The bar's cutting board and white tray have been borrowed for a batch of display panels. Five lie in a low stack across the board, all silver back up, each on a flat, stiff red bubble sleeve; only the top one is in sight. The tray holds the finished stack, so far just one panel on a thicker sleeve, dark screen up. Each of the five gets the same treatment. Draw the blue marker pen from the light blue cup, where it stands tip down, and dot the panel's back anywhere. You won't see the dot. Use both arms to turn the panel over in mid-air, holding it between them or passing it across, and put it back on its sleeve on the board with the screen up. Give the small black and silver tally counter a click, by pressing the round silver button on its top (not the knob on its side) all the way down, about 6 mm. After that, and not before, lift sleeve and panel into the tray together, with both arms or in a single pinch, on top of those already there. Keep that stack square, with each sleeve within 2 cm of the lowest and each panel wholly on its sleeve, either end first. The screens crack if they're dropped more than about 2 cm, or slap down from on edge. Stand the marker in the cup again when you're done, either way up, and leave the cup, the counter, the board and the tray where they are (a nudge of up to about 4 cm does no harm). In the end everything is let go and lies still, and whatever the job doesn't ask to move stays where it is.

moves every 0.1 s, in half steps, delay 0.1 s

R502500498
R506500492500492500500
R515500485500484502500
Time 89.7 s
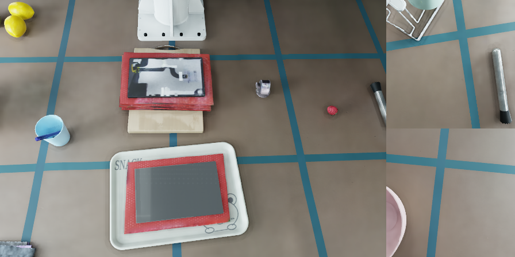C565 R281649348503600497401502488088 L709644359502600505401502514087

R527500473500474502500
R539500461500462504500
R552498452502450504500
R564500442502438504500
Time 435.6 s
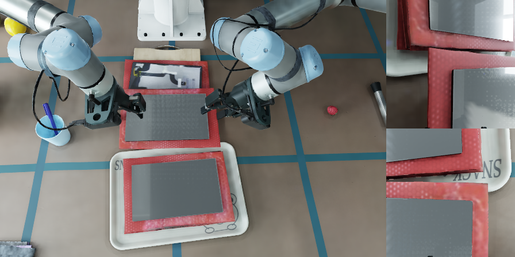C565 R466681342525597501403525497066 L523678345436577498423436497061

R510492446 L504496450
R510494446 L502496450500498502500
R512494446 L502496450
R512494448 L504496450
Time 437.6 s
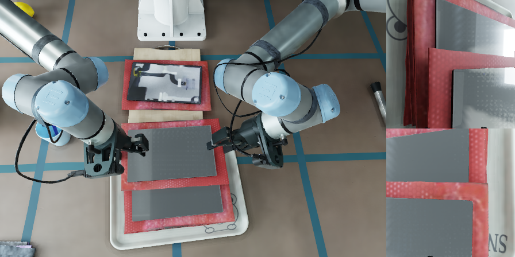C565 R469681313525597502404525494066 L527678318436577496423436494061

R510492446 L504494452
R512492446 L504496450500498500500
R512492448 L504496450
R512492448 L504496450
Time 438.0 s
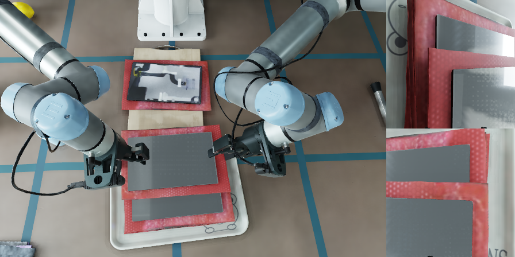C565 R470681307525597503403525493066 L527678312436577495423436493061

R512492448498498498500 L504494450500498500500
R512492448 L504494450
R512492446498496498500 L504494452
R512492446 L504494452498498502500
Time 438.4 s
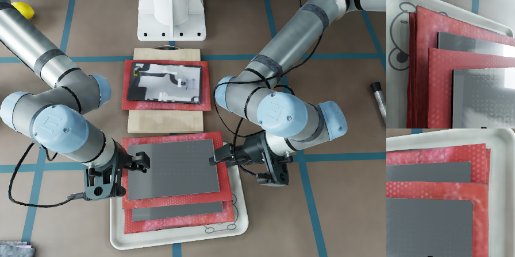C565 R471682301525597503404525492066 L528678307437577495423436492061

R512492446 L504494452
R512492448 L504494450
R512490448 L504494450
R510492448500496498500 L504496450500498500500
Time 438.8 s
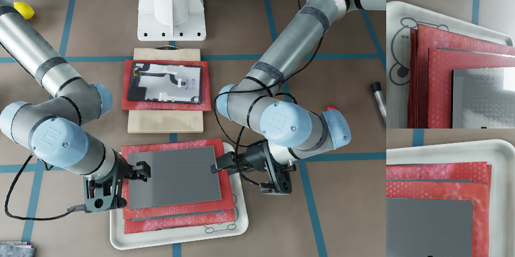C565 R471682295525597503404525491066 L529678302436577494424436492061

R510492448 L504496450
R510504458 L502506460
R509514468 L501516470
R507516478 L501520480
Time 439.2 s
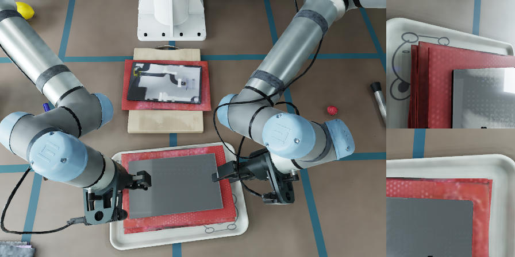C565 R472682290525597504404525490066 L529679297437577494423436491061

R507516486 L498520488
R506510492 L498514492
R506506496 L498508496
R502502498 L502504500
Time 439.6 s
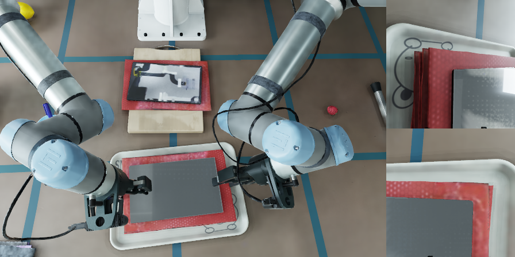C565 R472684289525597503404526490066 L529681295436577494424436491061

R498500498 L506502500
R494498498 L510500500
R488498498 L516500501
R486490497 L518492501
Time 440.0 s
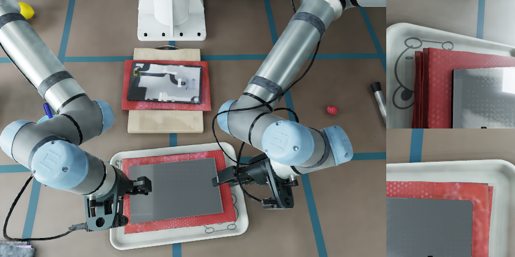C565 R472685289526597503404526490066 L529681295436577494424436491061

R484482497 L518484501
R484472495 L516474499
R484466495 L514468497
R488462498500500500475 L512466498
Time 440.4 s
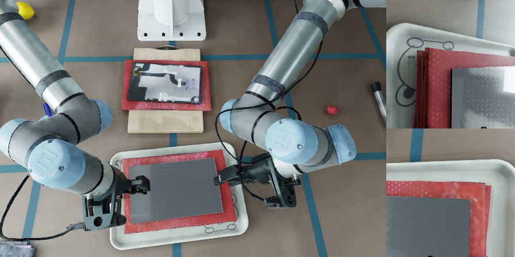C565 R471683289526597504404526489066 L531679296436577494424436491061

R488460498500500500475 L512464500
R490460502500500500475 L512464504
R490462504 L512464506
R490462506498502500487 L512464508
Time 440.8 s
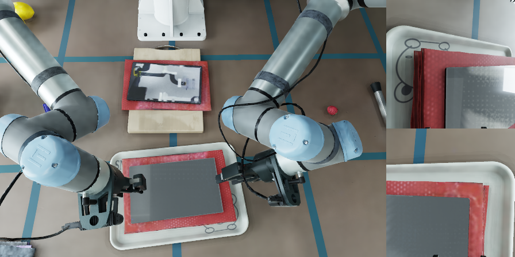C565 R470679289526596504404526489040 L531675296436577494424436491061

R490462508 L510464510
R490470506 L510472508
R492478504 L508480504
R492486500 L508488502
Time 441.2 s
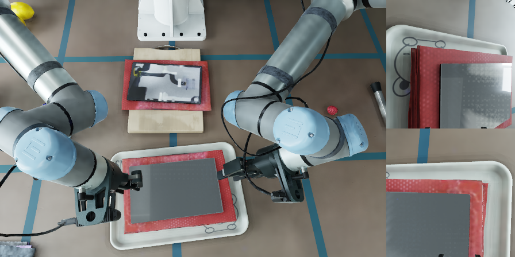C565 R470675290526596503404526489040 L532672298436577494424436491061

R492490498 L506494498
R492494496 L506496498
R494496496 L506498498
R494496496 L506498498
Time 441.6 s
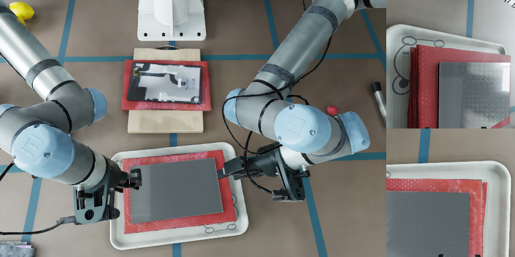C565 R469674290526596503404526489040 L532671298436577494424436491061

R496498498 L506498498
hold
hold
hold
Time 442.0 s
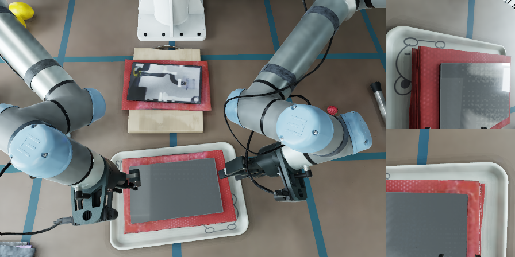C565 R469674290526597503404526490040 L533671298436577493424436491061

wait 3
R498502504
R485504513502500502500
R467506527500500504500
R446508546500502508500
R423508569500502510500
R402506592500504512500
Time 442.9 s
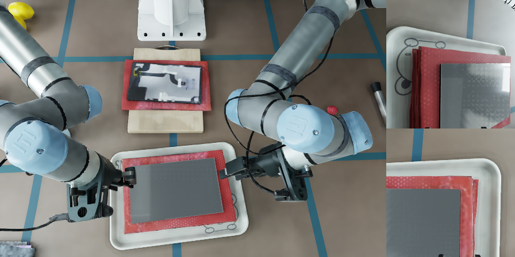C565 R464674293524597502403524491040 L533671298436577493424436491061

R382502614499504514500
R365492633499504516500
R352482649499504518500
R342468662499504520500
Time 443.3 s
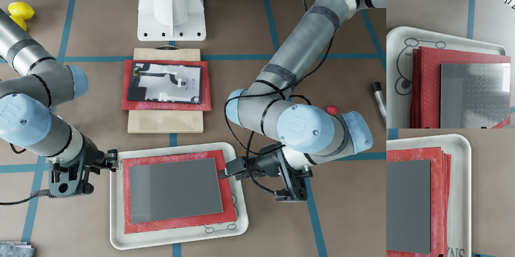C565 R449674307518598501402518492040 L533671298436577493424436491061

R337456674499504520500
R337442678499504520500
R343432678499504520500
R351426673499504520500
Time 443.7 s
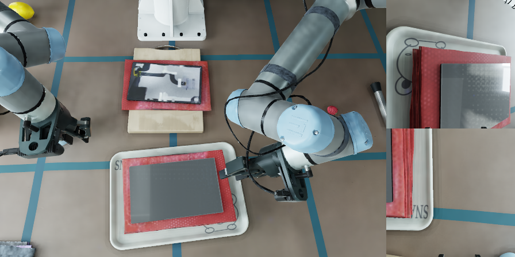C565 R429669327510600501401510494040 L533671298436577493424436491061

R366424661499504518500
R385428642499502516500
R405436619500502512500
R433452588500500508500
